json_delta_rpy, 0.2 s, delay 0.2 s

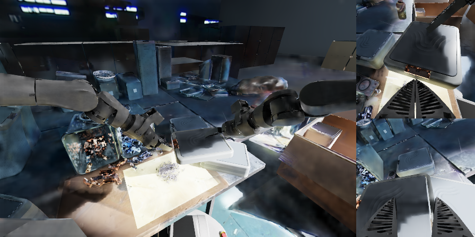R 308 -157 223, 60 29 -74, 16 -96 -24, 93. L 264 63 190, 31 -56 -77, -87 -49 0, 0. Base. Camera -236 24 636, 87 0 -50, 0 -100 0

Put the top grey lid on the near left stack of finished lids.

{"right": {"grip": 0.77}, "base": {"forward": -1.2, "left": 4.8, "turn_left": 1.2}}
